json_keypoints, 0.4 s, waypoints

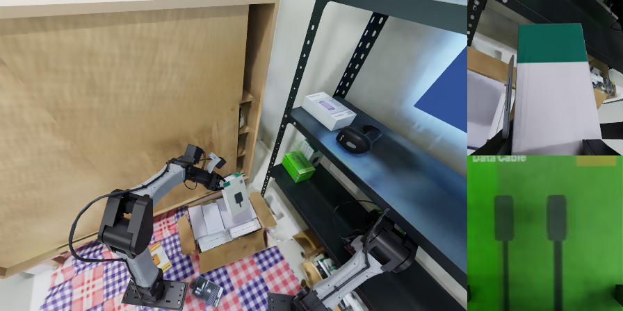R 334 -671 466, 52 -85 -6, -85 -52 0, 88. L 374 50 561, 14 -82 -55, -66 -49 57, 38. Camera -45 -4 1214, 67 4 -74, 10 -99 3
{"right": {"points": [272.2, -568.6, 473.3, 380.5, -642.9, 465.9, 288.4, -698.9, 466.2]}, "left": {"points": [357.2, 148.9, 627.1, 354.4, 35.9, 577.2, 392.7, 64.7, 544.0]}}

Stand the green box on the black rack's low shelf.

{"right": {"points": [273.5, -571.9, 470.6, 379.7, -646.9, 463.5, 293.8, -700.3, 463.3]}, "left": {"points": [358.2, 148.7, 634.3, 359.3, 37.0, 583.5, 393.8, 61.9, 555.2]}}
